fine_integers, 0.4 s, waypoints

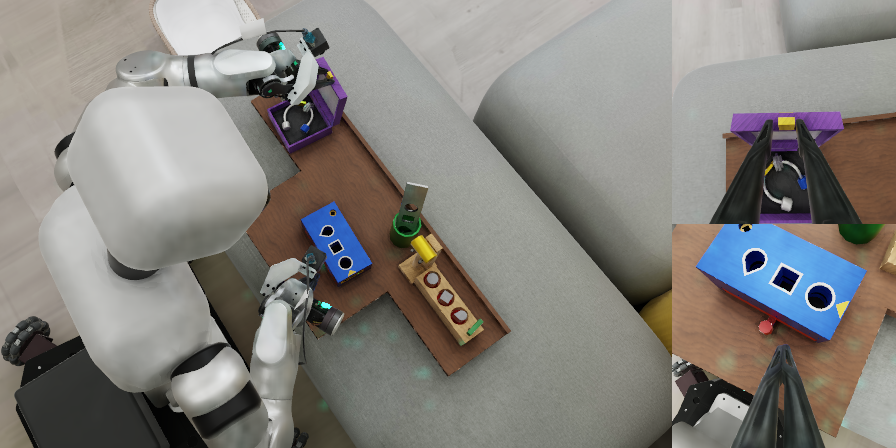R 198 -59 98, 57 30 -77, 47 -88 0, 0. L 394 223 176, 76 -6 -65, -7 -100 0, 21. Camera 101 -280 1145, 16 26 -95, 85 -53 0
19781,-5899,9755,-27231,-6831,-9880,0,39446,22261,17619,28200,-1028,13071,2102

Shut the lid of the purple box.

19780,-5900,9781,-27139,-6830,-9980,0,39484,22228,17575,28184,-1020,13104,1570
